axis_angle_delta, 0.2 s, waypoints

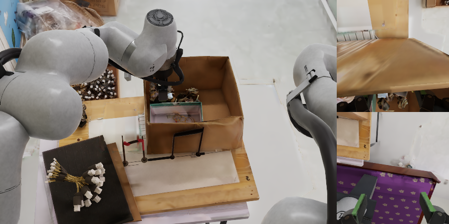R 358 -440 292, 0 3 -100, 30 -95 -2, 85. L 647 -37 90, 11 0 -99, 99 7 11, 66. Camera -183 -49 1120, 58 -1 -81, -1 -100 0

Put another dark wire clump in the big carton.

right position: 0.2 -0.1 0.1; rotation: 0.08 -0.25 0.97 0.2; gripper: 8.5
left rotation: 0.52 0.52 -0.68 0.5; gripper: 3.2
